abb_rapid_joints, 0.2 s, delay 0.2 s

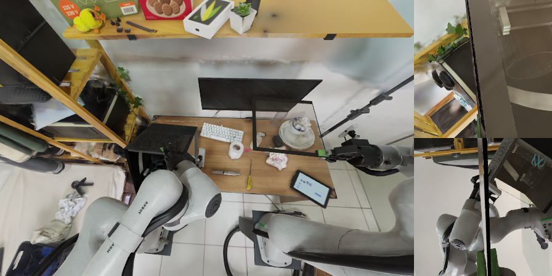R joints -12 -1 -43 -135 45 54 -57, 281 -379 433, 0 100 0, 0 0 -100, 5. L joints -17 -62 -46 -170 25 114 16, 279 227 378, 60 66 -45, -61 0 -79, 6. Camera 66 3 971, 43 7 -90, 8 -100 -4
T_ROB_R: MoveAbsJ [-11.9,-1.1,-43.3,-134.6,45.3,54.2,-57.3], vmax, fine, tool0;
T_ROB_R: g_MoveTo 5.2;
T_ROB_L: MoveAbsJ [-17.4,-62.0,-46.3,-169.7,25.5,113.8,16.2], vmax, fine, tool0;
T_ROB_L: g_MoveTo 5.6;

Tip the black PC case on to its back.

T_ROB_R: g_MoveTo 0.3;
T_ROB_L: MoveAbsJ [-26.8,-66.5,-21.9,-175.6,36.1,125.0,23.1], vmax, fine, tool0;
T_ROB_L: g_MoveTo 0.2;
